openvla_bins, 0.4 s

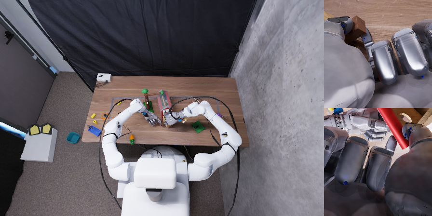R 58 99 1374, -15 -6 99, 98 -14 14, 13, tips -52 -151 231, -51 -173 232, -28 -145 135, -6 -146 132, 13 -153 122. L -3 140 1466, 64 71 -30, -10 46 88, 14, tips -65 156 214, -67 179 216, -37 152 123, -16 154 122, 3 162 113. Camera 1455, -2 -46 -89

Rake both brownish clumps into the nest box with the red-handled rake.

127 126 128 127 129 129 15 128 128 128 128 128 128 128 128 128 128 128 128 128 128 128 128 128 128 128 128 128 0 128 128 128 128 128 128 128 128 128 128 128 128 128 128 128
